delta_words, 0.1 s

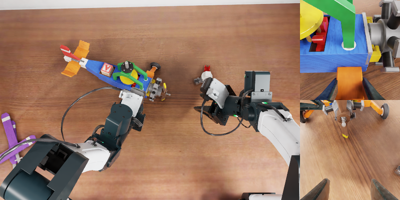R 150 802 298, -70 62 34, 44 1 90, 45. L -46 841 316, 32 51 80, 92 1 -38, 26. Camera 904, -1 93 36, 100 1 0

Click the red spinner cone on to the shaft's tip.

R right 27 up 6 near 9 tipaway 2 ccw 1 tipright 2 open 1 L close 26
